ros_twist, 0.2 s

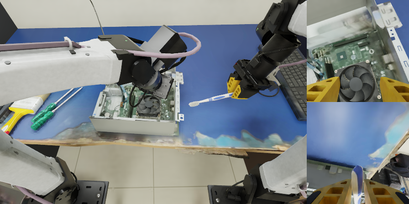R 267 -223 145, -6 32 -94, -96 -26 -3, 12. L 288 14 154, 59 -10 -80, -33 -94 -12, 44. Camera -84 1 551, 61 3 -79, 4 -100 -1

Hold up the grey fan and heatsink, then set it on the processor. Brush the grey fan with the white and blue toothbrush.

right_twist: {linear: {x: 0.000, y: 0.000, z: 0.000}, angular: {x: 0.00, y: 0.00, z: 0.00}}
right_gripper: {position: 0.000}
left_twist: {linear: {x: -0.054, y: -0.103, z: 0.044}, angular: {x: 0.17, y: -0.28, z: -0.65}}
left_gripper: {position: 0.044}
